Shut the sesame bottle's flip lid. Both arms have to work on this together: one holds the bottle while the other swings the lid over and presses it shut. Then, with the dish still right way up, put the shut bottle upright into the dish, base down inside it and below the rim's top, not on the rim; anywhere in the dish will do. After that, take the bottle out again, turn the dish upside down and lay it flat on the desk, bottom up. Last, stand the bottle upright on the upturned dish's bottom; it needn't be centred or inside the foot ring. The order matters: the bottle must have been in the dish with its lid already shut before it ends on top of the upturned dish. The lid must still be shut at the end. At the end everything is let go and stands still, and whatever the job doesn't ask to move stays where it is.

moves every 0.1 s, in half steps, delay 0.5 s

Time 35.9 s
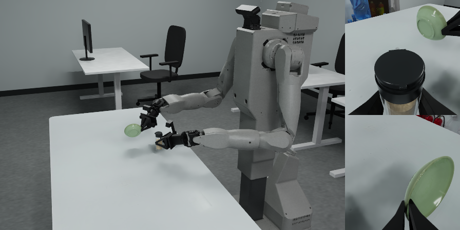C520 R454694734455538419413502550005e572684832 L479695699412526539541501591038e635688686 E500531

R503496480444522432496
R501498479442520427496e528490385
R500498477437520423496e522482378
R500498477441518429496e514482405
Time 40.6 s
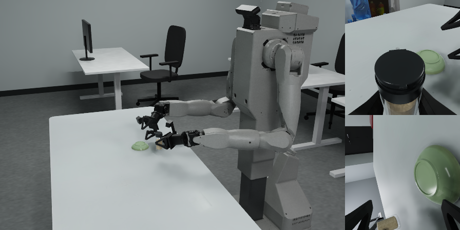C520 R460700740457544422522590538085e586689816 L479695698412526539541501591038e635688686 E500531

hold
R504502495
R503502497
hold
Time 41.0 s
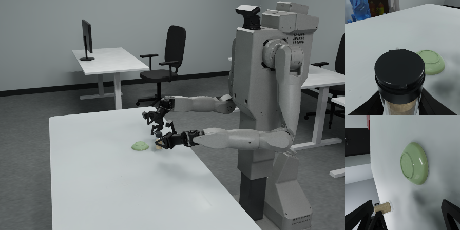C520 R467698753457546422523589539085e591690829 L479695699412526540541501591038e635688686 E500531

hold
hold
hold
hold
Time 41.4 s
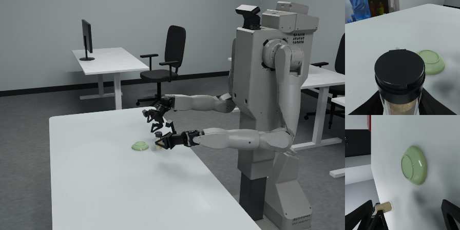C520 R466698754456546423523589539085e592689831 L479695699412526540541501591038e635688686 E500531

hold
L478498526
L456498550
L429494582
L414490598
L408488598
L409488596
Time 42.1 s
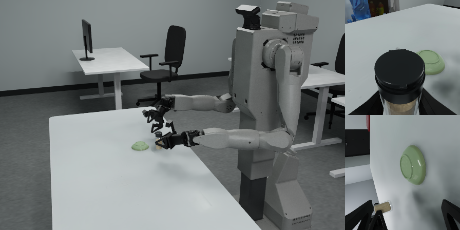C520 R467698754456546423523589540085e592689831 L479695699412527540541500591038e632688687 E500531

L422494578
L435498565
L461512541
L477526521
